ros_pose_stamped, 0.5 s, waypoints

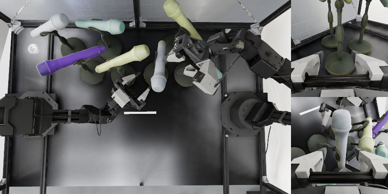R 153 -109 311, -10 64 -76, 39 73 56, 65. L 140 -19 117, 70 -70 -16, -71 -70 -1, 65. Camera 4 -14 927, 8 -1 -100, 0 -100 1
right_pose: {position: {x: 0.1530, y: -0.1088, z: 0.3111}, orientation: {x: -0.169, y: -0.923, z: -0.327, w: 0.113}}
right_gripper: {position: 0.0652}
left_pose: {position: {x: 0.1403, y: -0.0188, z: 0.1175}, orientation: {x: 0.702, y: -0.298, z: 0.599, w: 0.244}}
left_gripper: {position: 0.0652}

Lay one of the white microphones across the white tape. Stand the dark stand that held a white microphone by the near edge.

right_pose: {position: {x: 0.1486, y: -0.1049, z: 0.3087}, orientation: {x: -0.163, y: -0.922, z: -0.330, w: 0.116}}
left_pose: {position: {x: 0.1411, y: -0.0245, z: 0.1224}, orientation: {x: 0.698, y: -0.286, z: 0.608, w: 0.247}}
